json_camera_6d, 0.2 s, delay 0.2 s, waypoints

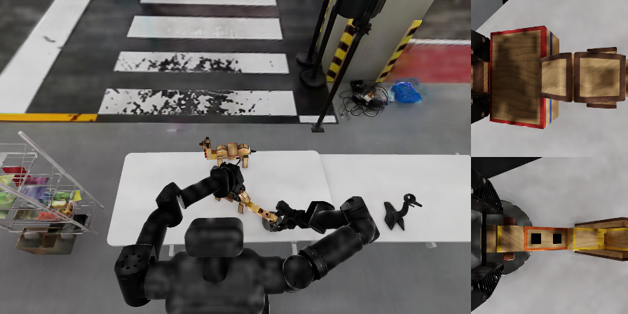R 216 347 1380, -46 24 86, 49 -74 47, 62. L 27 214 1373, 22 62 75, 49 -74 46, 31. Camera 1429, 2 -53 -85
{"right": {"position": [0.216, 0.347, 1.380], "rotation": [-0.742, -0.633, -0.221, 0.488, -0.736, 0.469], "gripper": 0.062}, "left": {"position": [0.027, 0.214, 1.373], "rotation": [-0.843, -0.271, 0.466, 0.493, -0.736, 0.465], "gripper": 0.031}}

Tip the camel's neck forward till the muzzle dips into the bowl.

{"right": {"position": [0.219, 0.349, 1.383], "rotation": [-0.744, -0.633, -0.214, 0.491, -0.735, 0.467], "gripper": 0.060}, "left": {"position": [0.027, 0.214, 1.374], "rotation": [-0.850, -0.266, 0.455, 0.483, -0.738, 0.471], "gripper": 0.016}}
